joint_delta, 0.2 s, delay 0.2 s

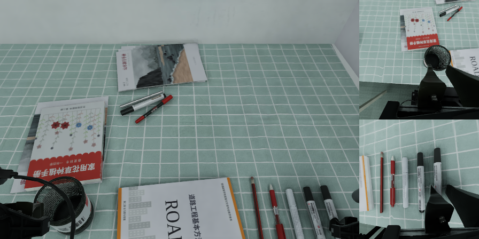R joints -31 70 -6 65 28 -85, 173 -306 20, 44 16 -88, -6 -98 -21, 28. L joints -35 35 -30 23 62 -40, 164 274 157, 56 -2 -83, -2 -100 1, 36. Camera 18 29 568, 63 -1 -78, -1 -100 0

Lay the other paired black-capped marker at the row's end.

R481353415236657792501 L500500500500500500501
